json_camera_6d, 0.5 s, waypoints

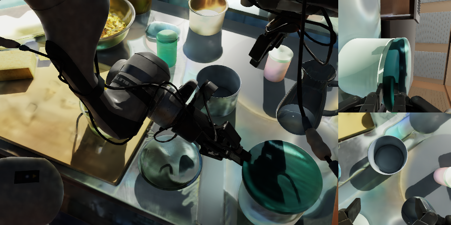R 230 -138 810, -13 50 86, 69 -57 44, 89. L 167 104 761, 83 55 -1, 30 -47 -83, 22. Camera 811, 1 -60 -80
{"right": {"position": [0.230, -0.138, 0.810], "rotation": [-0.712, -0.648, 0.271, 0.690, -0.574, 0.441], "gripper": 0.089}, "left": {"position": [0.167, 0.104, 0.761], "rotation": [0.461, -0.688, 0.560, 0.303, -0.471, -0.828], "gripper": 0.022}}

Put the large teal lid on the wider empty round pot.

{"right": {"position": [0.230, -0.138, 0.810], "rotation": [-0.712, -0.648, 0.271, 0.690, -0.574, 0.441], "gripper": 0.089}, "left": {"position": [0.169, 0.109, 0.768], "rotation": [0.478, -0.696, 0.536, 0.311, -0.437, -0.844], "gripper": 0.000}}
